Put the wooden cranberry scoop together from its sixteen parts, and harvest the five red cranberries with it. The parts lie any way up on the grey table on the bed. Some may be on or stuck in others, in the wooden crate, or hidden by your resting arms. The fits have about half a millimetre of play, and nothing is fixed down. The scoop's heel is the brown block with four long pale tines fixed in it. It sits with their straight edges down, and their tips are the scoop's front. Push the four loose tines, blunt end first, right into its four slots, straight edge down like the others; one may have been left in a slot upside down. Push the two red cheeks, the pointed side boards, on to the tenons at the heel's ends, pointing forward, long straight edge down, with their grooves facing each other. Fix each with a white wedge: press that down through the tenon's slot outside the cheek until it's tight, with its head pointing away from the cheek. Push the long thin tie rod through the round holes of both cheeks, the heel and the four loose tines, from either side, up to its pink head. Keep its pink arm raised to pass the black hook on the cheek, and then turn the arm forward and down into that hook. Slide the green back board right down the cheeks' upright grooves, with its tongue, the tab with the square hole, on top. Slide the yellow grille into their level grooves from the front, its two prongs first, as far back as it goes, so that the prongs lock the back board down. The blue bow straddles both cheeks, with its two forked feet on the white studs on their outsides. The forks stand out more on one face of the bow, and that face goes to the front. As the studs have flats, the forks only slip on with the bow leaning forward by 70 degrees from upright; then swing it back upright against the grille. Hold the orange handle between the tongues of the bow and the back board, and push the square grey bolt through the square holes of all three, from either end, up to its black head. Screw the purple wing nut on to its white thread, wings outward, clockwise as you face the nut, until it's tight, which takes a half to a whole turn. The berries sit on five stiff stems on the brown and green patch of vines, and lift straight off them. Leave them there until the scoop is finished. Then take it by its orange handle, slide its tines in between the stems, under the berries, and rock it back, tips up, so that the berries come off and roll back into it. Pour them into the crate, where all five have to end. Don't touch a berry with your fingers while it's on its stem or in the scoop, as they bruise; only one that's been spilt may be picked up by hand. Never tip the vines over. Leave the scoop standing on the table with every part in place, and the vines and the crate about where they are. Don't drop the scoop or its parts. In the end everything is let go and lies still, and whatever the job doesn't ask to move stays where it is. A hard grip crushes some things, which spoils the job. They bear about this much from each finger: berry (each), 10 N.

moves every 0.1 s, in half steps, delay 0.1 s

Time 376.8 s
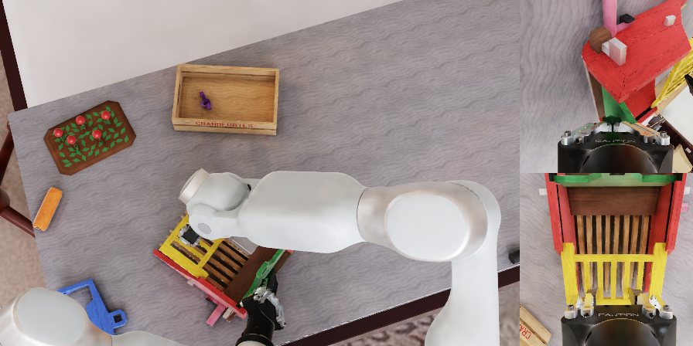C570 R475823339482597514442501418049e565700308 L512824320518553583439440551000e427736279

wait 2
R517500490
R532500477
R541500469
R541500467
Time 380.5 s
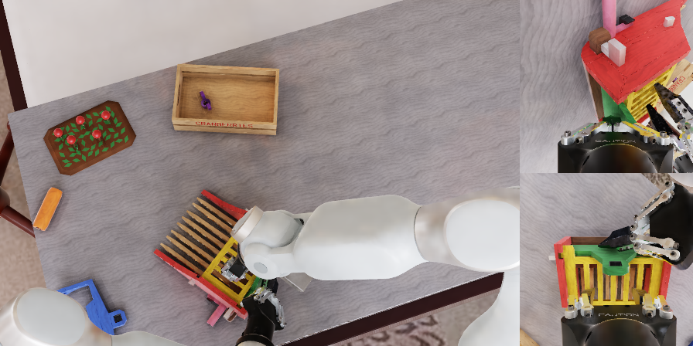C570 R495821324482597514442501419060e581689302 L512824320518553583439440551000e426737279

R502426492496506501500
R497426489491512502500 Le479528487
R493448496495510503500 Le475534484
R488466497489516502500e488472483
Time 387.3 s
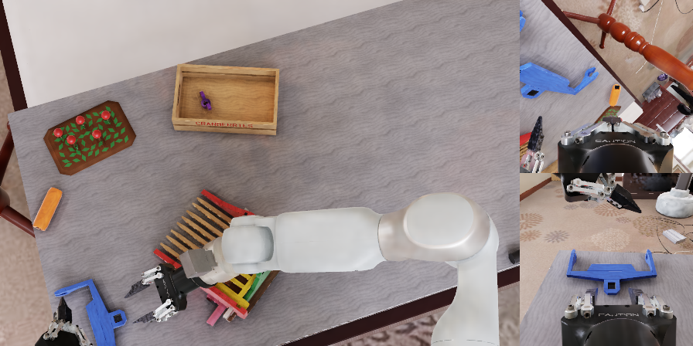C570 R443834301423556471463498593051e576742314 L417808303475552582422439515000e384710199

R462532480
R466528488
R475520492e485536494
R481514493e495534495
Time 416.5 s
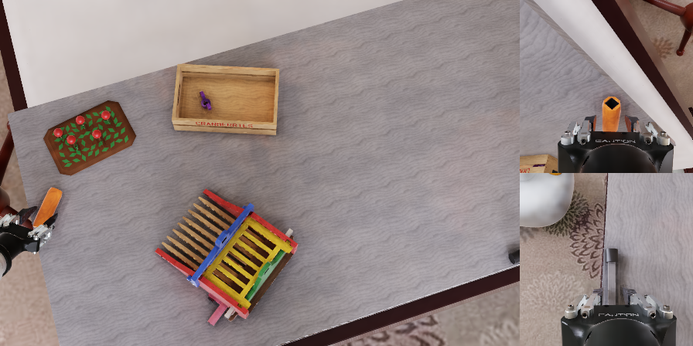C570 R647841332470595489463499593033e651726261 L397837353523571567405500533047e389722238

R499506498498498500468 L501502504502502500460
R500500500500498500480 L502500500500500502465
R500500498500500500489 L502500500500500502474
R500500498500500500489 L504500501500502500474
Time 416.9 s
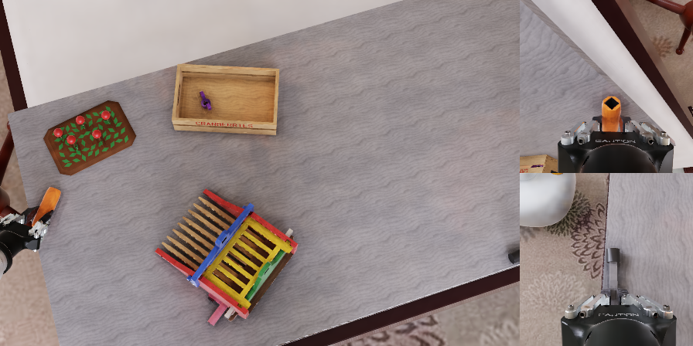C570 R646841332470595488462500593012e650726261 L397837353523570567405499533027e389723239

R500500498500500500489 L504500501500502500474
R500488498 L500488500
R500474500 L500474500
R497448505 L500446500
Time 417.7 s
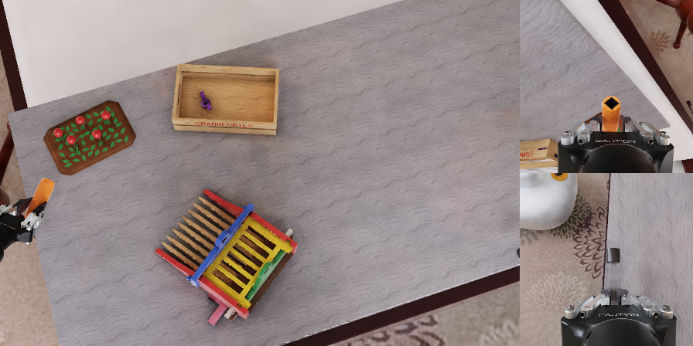C570 R647830331470595488462500593012e653728255 L397826354523571567406499533027e389717234

hold
hold
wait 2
R472484504497504505490 L521490480500508500490
R447470508493506511490 L542482461500514500490
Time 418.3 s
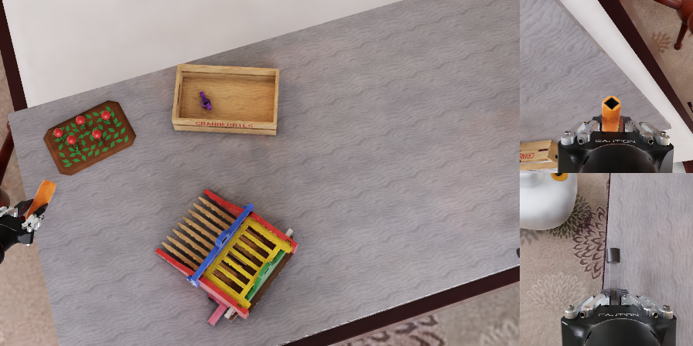C570 R645830331468594487464501593012e653727256 L399826352524571566407499536027e388717232

R437462513493504513490 L553476453500518500490
R461476509496502507490 L534484469500512498490
R462484505495504505490 L532492469500512498490
R443482505491506510490 L544496455500516500490
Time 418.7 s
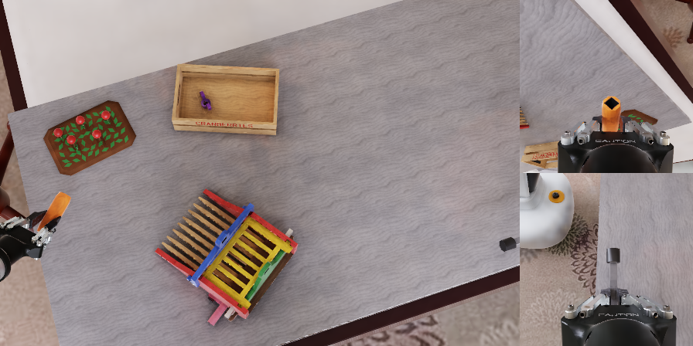C570 R634824333461591484467502595012e651725259 L407822345531570564411499545027e386714226

R432476510491504512490 L556494450498518500490
R459486507494502507490 L539494466498512500490
R457486506494502507490 L537496468500512500490e492508473
R441482506491506512490 L546500456500518500490e490512467
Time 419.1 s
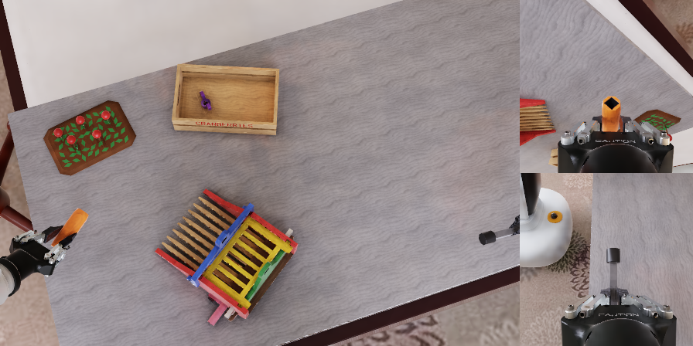C570 R623820334454587481470505595012e649722263 L416822336537571559416498555027e385713221

R432478510491506512490 L556498450500520498490
R457488506494504507490 L536496470500512498490
R455488506494502509490 L537498468500512498490
R440484508491504512490e483480529 L546500456500518500490
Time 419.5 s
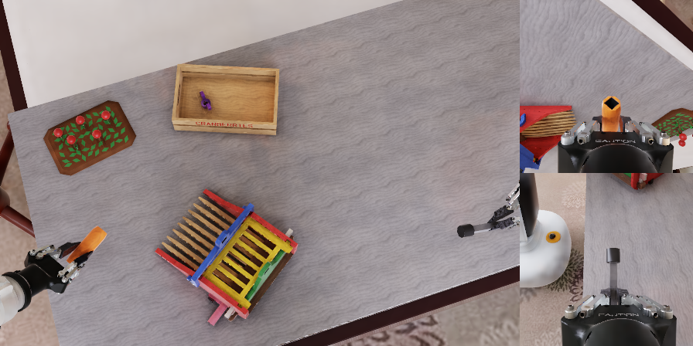C570 R611817336446581478473508596012e647720267 L425822329544571555423499564027e384715216

R434480511491506510490e480480530 L556502448500520500490
R462488505495504505490 L537500468500512500490
R458488504494502509490 L537502466500512498490
R440484508491506512490 L546502456500518500490
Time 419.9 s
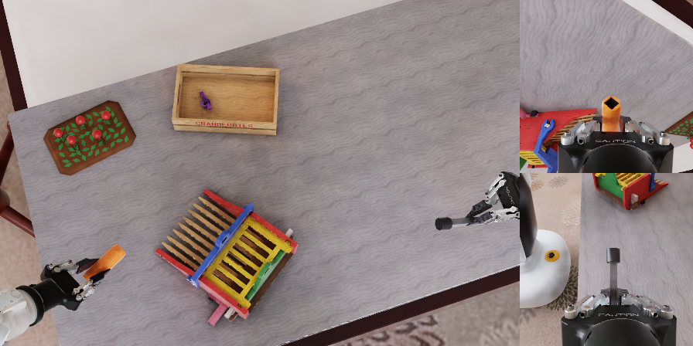C570 R600813338439576476476511596012e644718272 L433822320550571550431499572027e384715213

R434482511491506512490 L556506448498520500490
R455488506494504507490 L537500468500512500490e496512483
R455490506494504507490 L537504466500512500490e495516480
R440484508493504513490 L547506458500516498490
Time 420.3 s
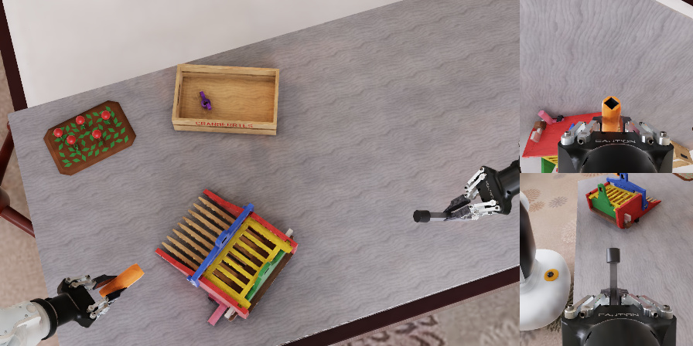C570 R589810339433570475480515597012e642717276 L442823312555572543439498579027e383715210

R430480508490504514490 L558508448499520498490
R455488506494504507490 L536506463500514500490
R455490506494504507490 L535510465500512500490
R438484508493506513490e482494522 L543516459500516500490
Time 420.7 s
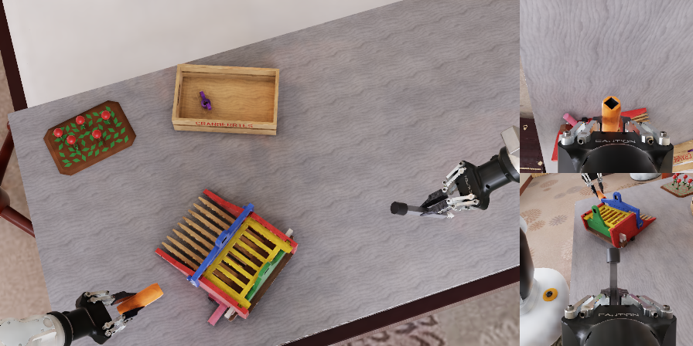C570 R577807341427563474482519597012e639717279 L451825304560571537449499586027e383716210

R428482509490504514490e479496526 L551522451498518500490
R458492502494502507490 L533516467498512500490
R458490504494504507490 L516524485e498514510
R440484508491506512490 L505538497e499518520
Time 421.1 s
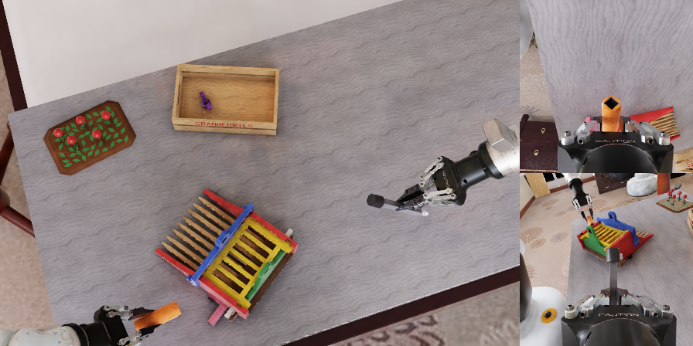C570 R566804343421556474485522596012e636717283 L458829297563571531457499590027e383717212

R428482509490504514490 L500546498
R456490504494502507490 L498532500
R456490504494504507490 L496512499
R438484508493506513490 L497500503
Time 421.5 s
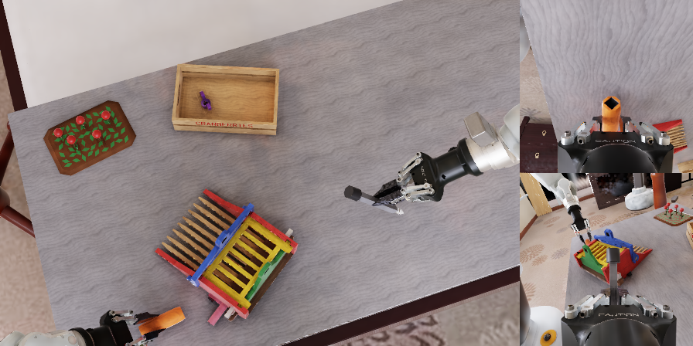C570 R555801345416548475486526595012e633718287 L459835297563571531456500590027e383720215

R426482507490504514490 L497500503
R454490503494502509490 L497500503
R455490506494504507490e494514509 L497500503
R440484510491506512490
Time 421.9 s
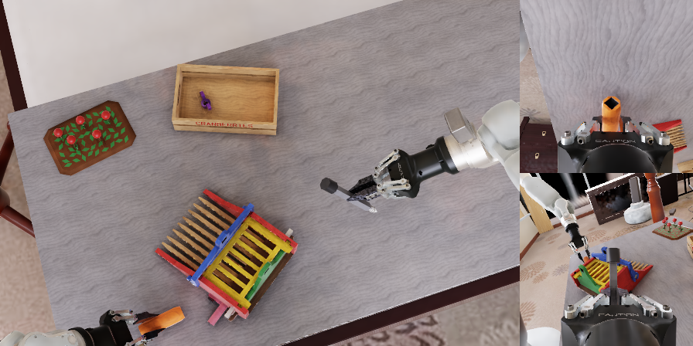C570 R543799346412540476488531594012e630720290 L459835297563571531456500590027e383720215

R428480507492506515490
R456492504494504507490
R454488501494502509490
R440484508493504513490
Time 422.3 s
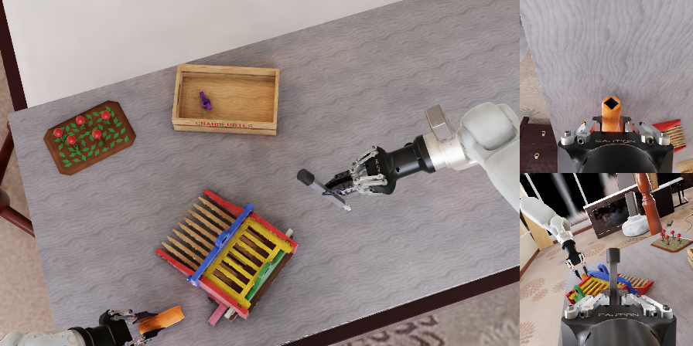C570 R531795348408532477489534593012e628723292 L458835297563571531456500590027e383720215

R436484507491504512490e488524514
R454490503494504509490e494522507
R464490504496504507490
R467490502496502507490
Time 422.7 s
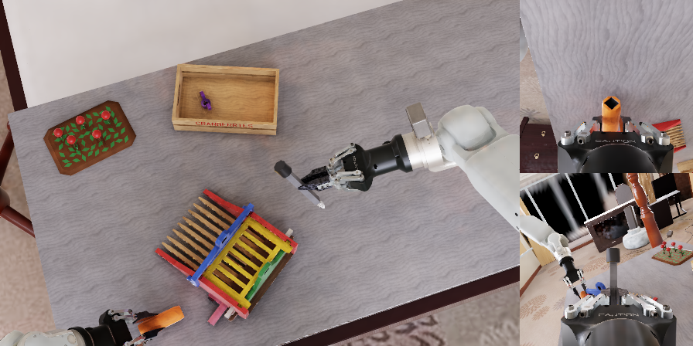C570 R521793349405524479490538592012e625726295 L458835297563571531456500590027e383720215

R469490501497502505490
R477494503497502503490
R481494502497500503490
R483496502497500503490
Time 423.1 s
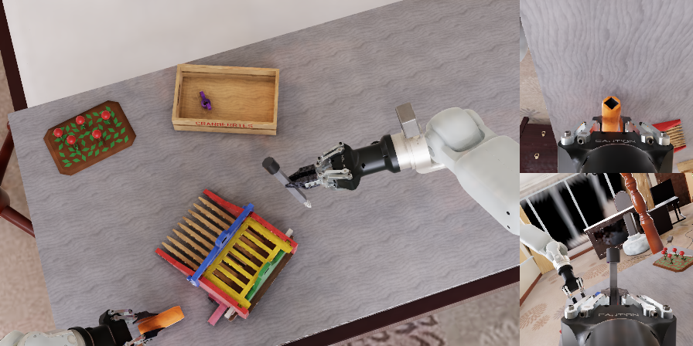C570 R516792350404521480489540591012e624727296 L458835297563571531456500590027e383720215

R485496503499502504490e500514500
R485494503499502504490e502514500
R487494501
R491496502498502501490
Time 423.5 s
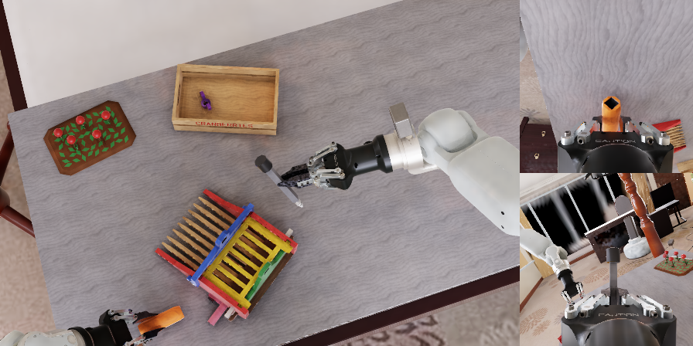C570 R513791350404518481489541591012e623728297 L458835297563571531456500590027e383720215

R494496501
hold
hold
hold
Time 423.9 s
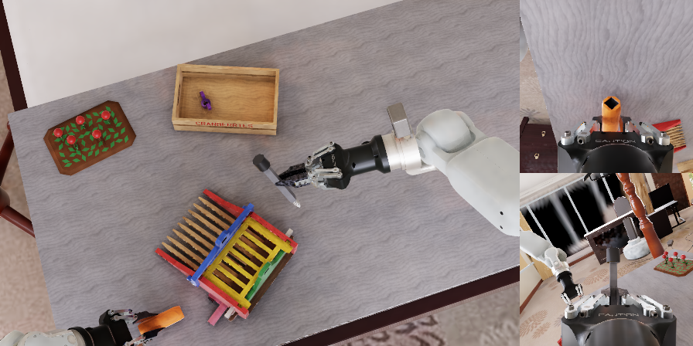C570 R512791350404518481490541590012e623728297 L458835297563571531456500590027e383720216

L500506500
L500510500
L500512500
L500512500
L500508500
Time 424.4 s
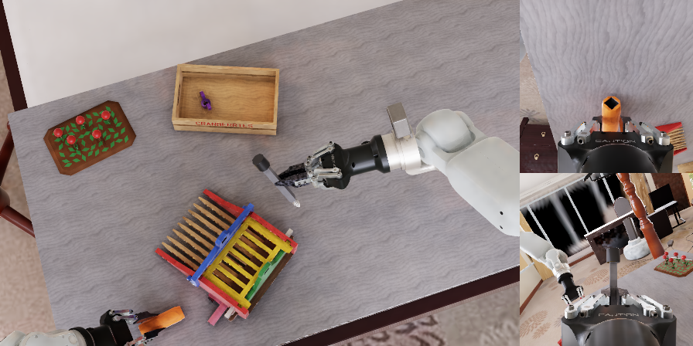C570 R512791350403518481490541590012e623728297 L459837297563571531456499590027e383720217

hold
hold
hold
L498500500500500500514
L498500500500500500513
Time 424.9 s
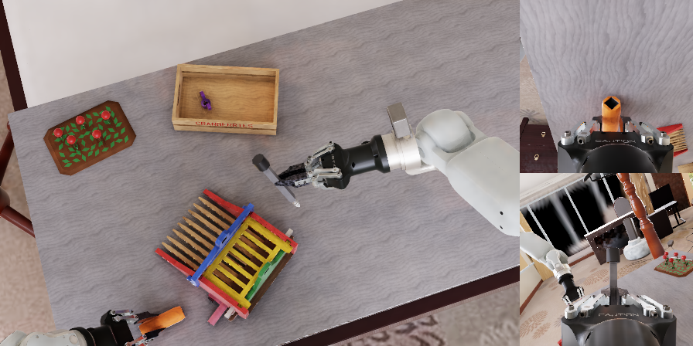C570 R512791350403518481490541590012e623728297 L459837297563571531456499590027e383720217

L498500500500500500511
hold
hold
hold
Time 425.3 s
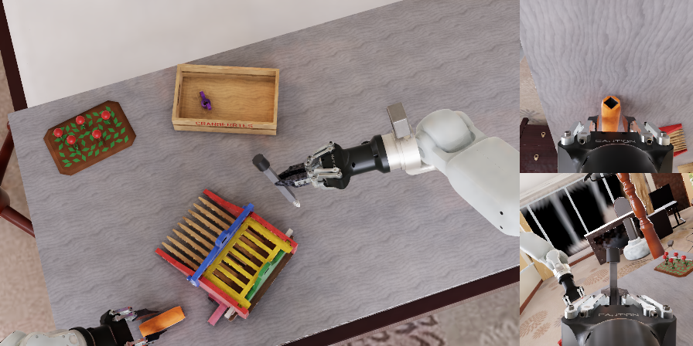C570 R512791350403518481490541590012e623728297 L458837297563571531456499590039e383720215

hold
L482480491
L463458483
L484434508498498489500
L512418536497496477500
L528418562499494471500e502502519
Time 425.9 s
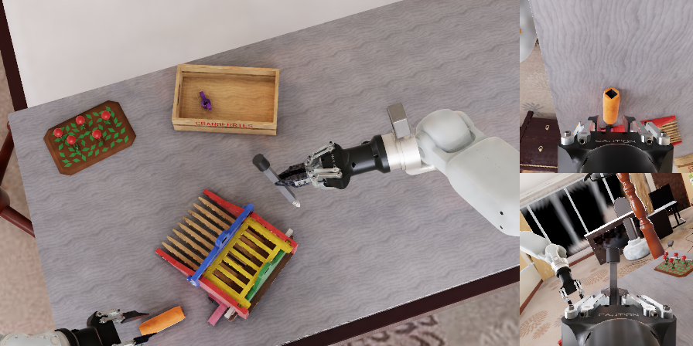C570 R512791350403518481490541590012e623728297 L456825298569566530456505590039e382720211

L540424574498492467500e504506542
L547430575496494464500
L549434576496494466500
L551438576496494466500
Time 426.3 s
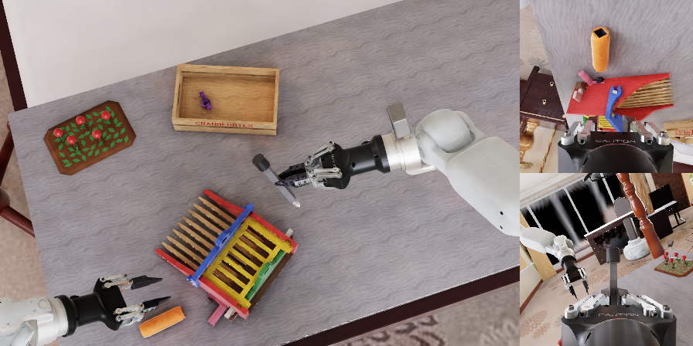C570 R512791350403518481490541590012e623728297 L465810313582547533454520587039e384720220

L554438573496496464500
L554442575494494464500
L555442577494494464500e514536559
L560442576496494466500e517542558
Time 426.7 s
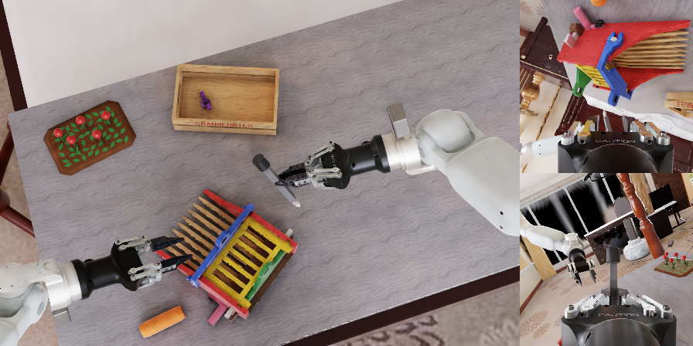C570 R512791350403518481490541590012e623728297 L476796329590524536458535584039e387724233

L560440576496494464500
L564440575496496464500
L564446575496494466500
L551462554497496477500
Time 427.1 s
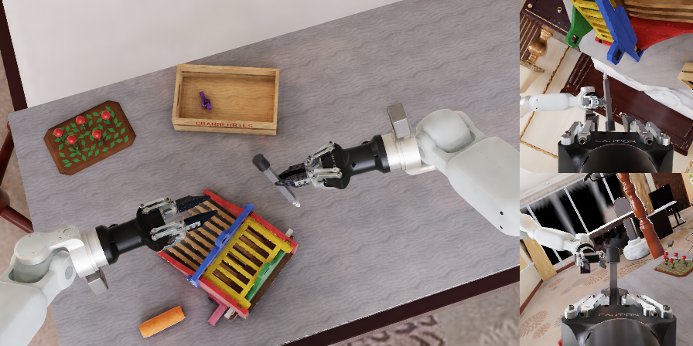C570 R512791350403518481490541590012e623728297 L488784345592501540464548580039e391731244

L533482527498500489500
L518488519499500494500
L517488516499500494500e506518510
L516492512498500493500e504516507
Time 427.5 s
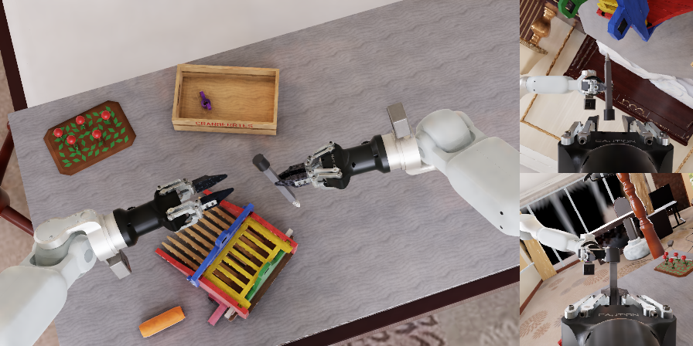C570 R512791350403518481490541590012e623728297 L493781349591496540467550580039e394735250

L512494511
L512494509499498496500
L512492509
L513494507499500496500
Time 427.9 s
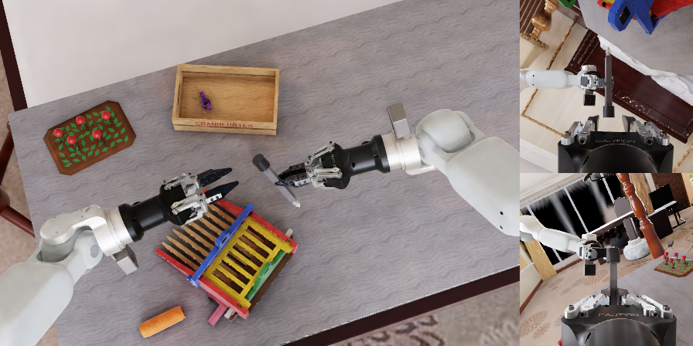C570 R512791350403518481490541590012e623728297 L495780351591494541468552579039e395736251

L511494507
L505498503
hold
hold
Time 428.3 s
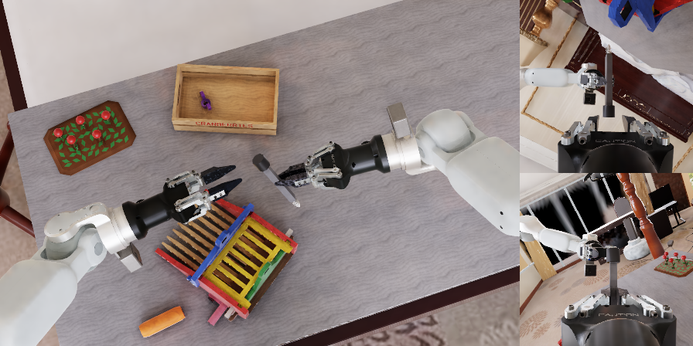C570 R512791350403518481490541590012e623728297 L496779352591492541469552579039e396737252

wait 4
L519498507
L530496513
L530494511500502498500
L522496512
L518500511
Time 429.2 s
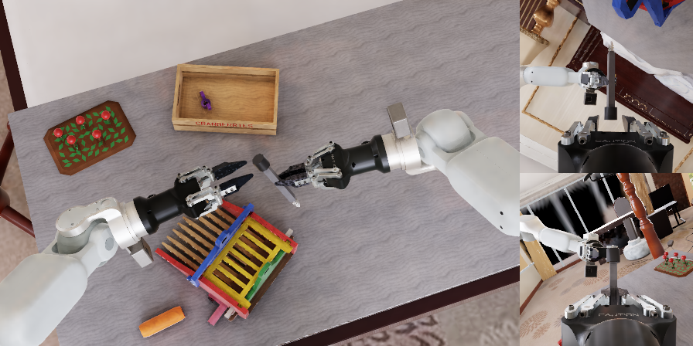C570 R512791350403518481490541590012e623728297 L502778354591492540470553579039e398737255

L514498510
L512498509
L509498506
L509498506
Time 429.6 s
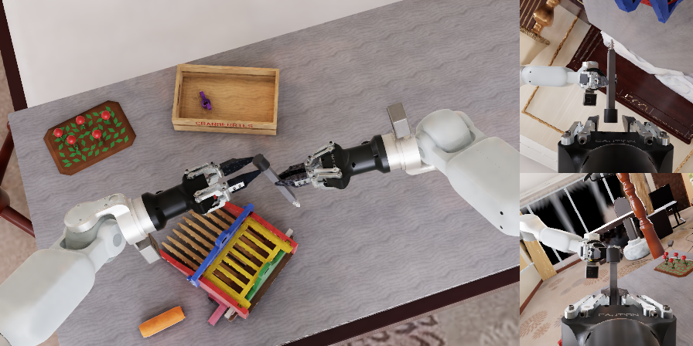C570 R512791350403518481490541590012e623728297 L505778356591492540470553580039e400738257

L509500506
L511500507
L505500505502500499462
L501498502502500499462
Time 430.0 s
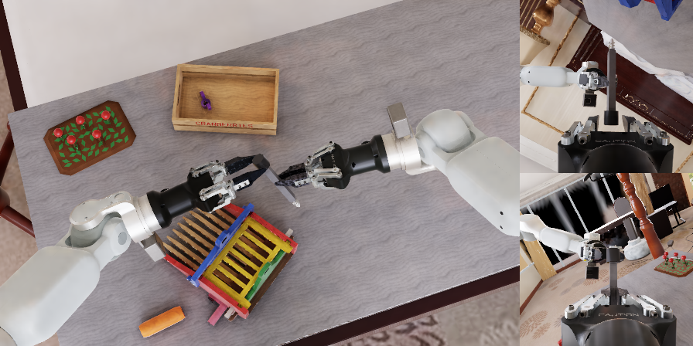C570 R512791350403518481490541590012e623728297 L506778356591491540470552580027e401738258

L500500502500500500474
L500500502500500500478
L500500502500500500478
L498500501500500500478
L498500500
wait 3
R500500500500498500514
R500500500500498500513
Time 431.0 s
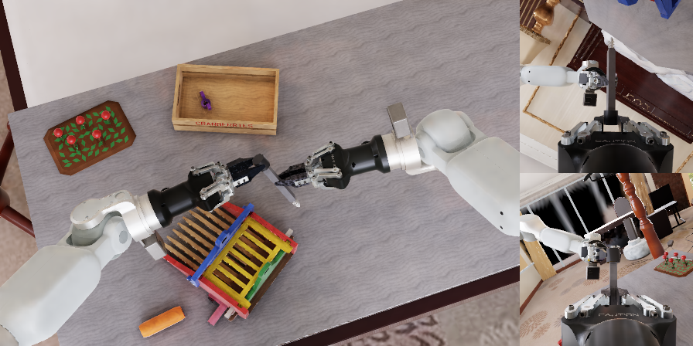C570 R512791350404518481489541590013e623728297 L506778357591490540471552580023e401738259

R500502500500500500510
hold
hold
hold
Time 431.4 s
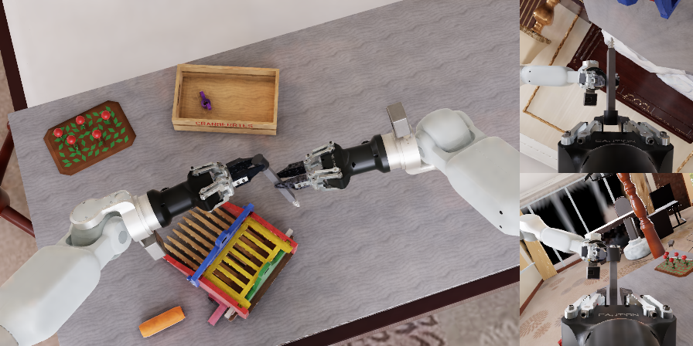C570 R512791350404518481489541590023e623728297 L506778357591491540470552580023e401738259

hold
R517496504
R533492508
R527496509
R523498508
R526498504
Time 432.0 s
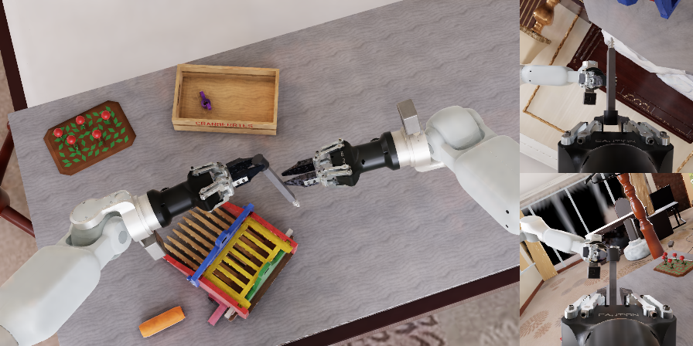C570 R517789351404517480489541590023e625728296 L506778357591491540470552580023e401738259

R527498509
R521498507
R517498504e511510490
R517498504e513510491
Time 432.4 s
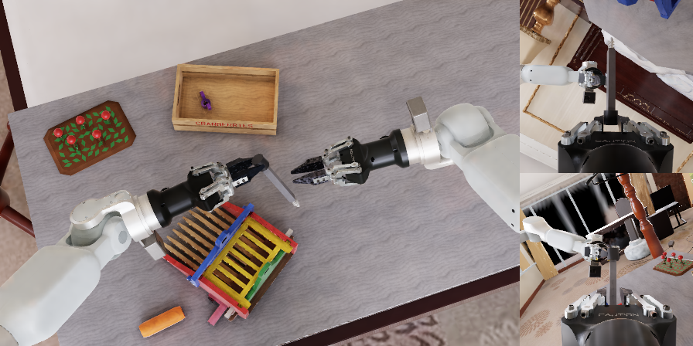C570 R521789352404518480489541590023e626729295 L506778357591491540470552580023e401738259

R517496506
R516498504
R514500503
R508500502
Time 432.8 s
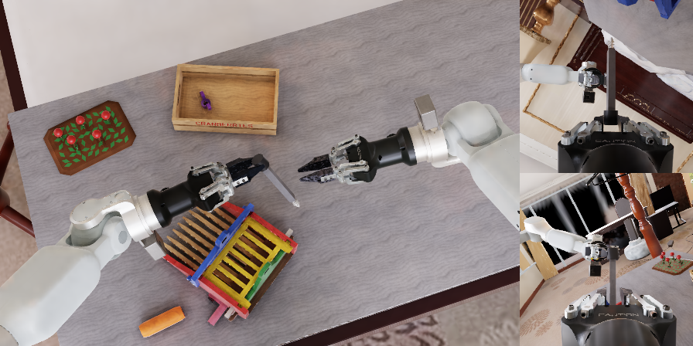C570 R524788352404517480489541590023e627730294 L506778357591491540470552580023e401738258

hold
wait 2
L477498501484496496490
L454496501471492493490
L440504500467488492490
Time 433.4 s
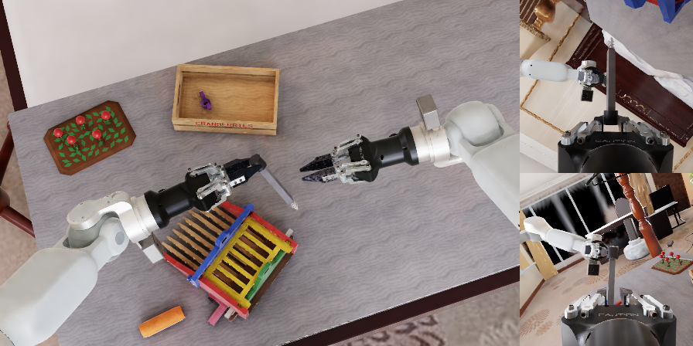C570 R524788353404518480489541590023e627730294 L502778357590493543470562573023e399737256

L443514498465490491490
L443522496465492491490
L443524498465490491490
L443528498465490491490e477508461
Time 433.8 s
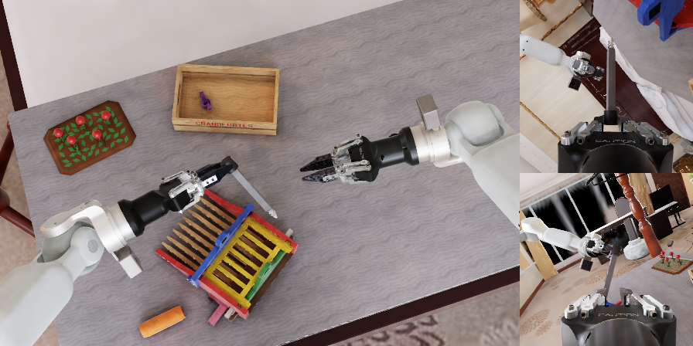C570 R524788353404518480489541590023e627729294 L490782357586500551470581551023e394736248

L443528498465490491490e478510462
R480488483508496494500 L446524501469490490490
R461474464514490487500 L453522499473492491490
R456464460511488490500 L463522499479494495490
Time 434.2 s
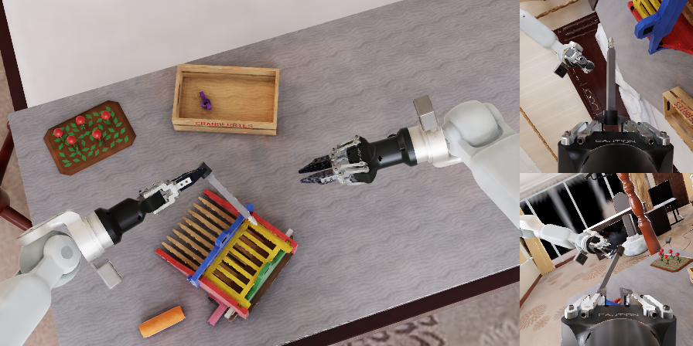C570 R521787350405524479489538592023e628727293 L479788355583507555473592528023e390737242

R455488458513488489524e503490495 L460522503479492495490
R452512453514488485524e500494498 L458522504477492494490
R448506450513486489516 L456524502478492497490
R448514450514486487500 L456524502479492495490
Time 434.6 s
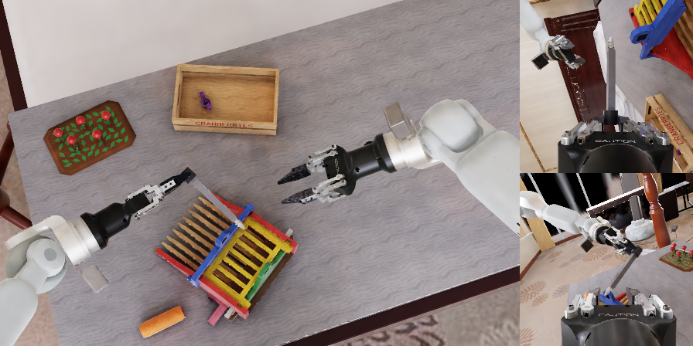C570 R513787342410535474485530594046e628723293 L472793355581514558476596511023e389736239

R444520449514486485500 L459526500477494494490
R447522448514486485500 L458528502476494496490
R447524448514486485500e482496514 L458528504479492495490
R447528448514486485500e480500516 L456532504479492495490
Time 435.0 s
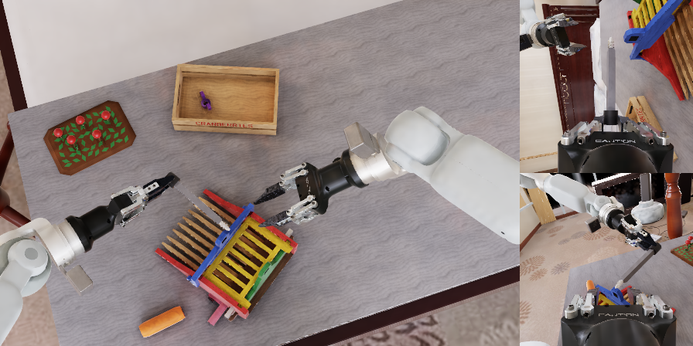C570 R503792333418549472480521596046e624720295 L464798355579520558480598493023e388736237

R445526447514486487500 L456540502477492494490
R465516465508490492500 L472524504486494497490
R467516465508490492500 L485530501494498501490
R460528463514490487500 L492540500
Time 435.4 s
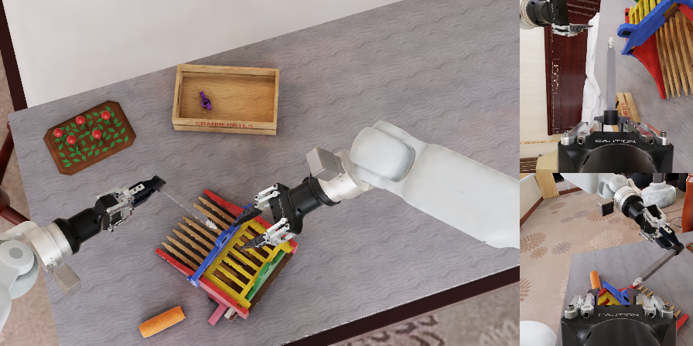C570 R495797327424558471475515596046e620719298 L459804354578524558483597482023e388736237

R447532446514486485500 L492552500496498499490
R468520463506490491500 L496534501
R469522466506490491500e473506516 L498514501
R461534464511490488500e464508522 L499500504
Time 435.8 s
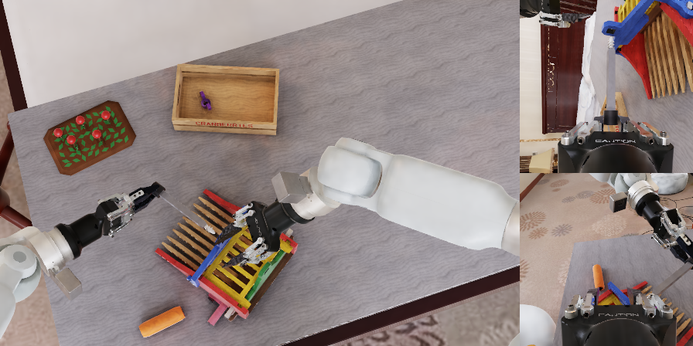C570 R488803320432567471470510595046e613717302 L458811354577525558484597480023e389739239

R447534448513486489500
R468522463508492492500
R469524466506492491500
R461536464509490488500
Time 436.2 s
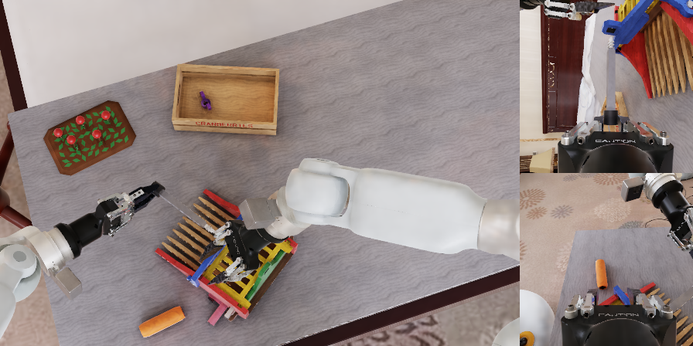C570 R480809314439574473465506594046e604718306 L458811354577525558484597480023e389738239

R452542451512488486500 Le504488509
R471528466506492491500 Le504486509
R473530467506492493500
R468540472508492492500
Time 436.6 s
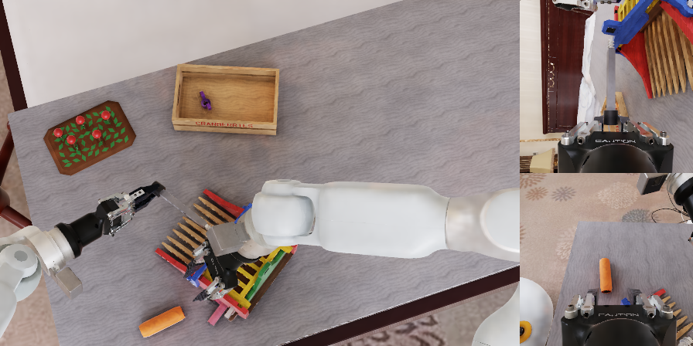C570 R473815308446580475460502592046e594717310 L458811354577525558484597480023e389738240

R466540463506490491500
R472534473506494493500
R483520484503496495500
R491518487e470488503
